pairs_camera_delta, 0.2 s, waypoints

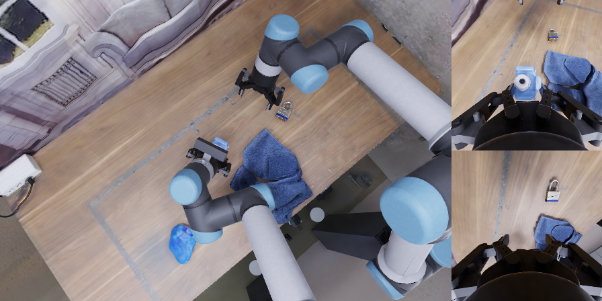R 91 -155 1058, -16 49 86, 88 47 -10, 85. L -33 16 1070, 23 -25 94, 89 44 -9, 56. Camera 1176, 0 -20 -98

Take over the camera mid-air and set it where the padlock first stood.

R: position x=+1 y=-3 z=-2 rotation rx=+0.0 ry=-0.5 rz=+0.1 grip=+1 | L: position x=-101 y=+55 z=-11 rotation rx=+0.1 ry=+0.0 rz=+0.5 grip=-40
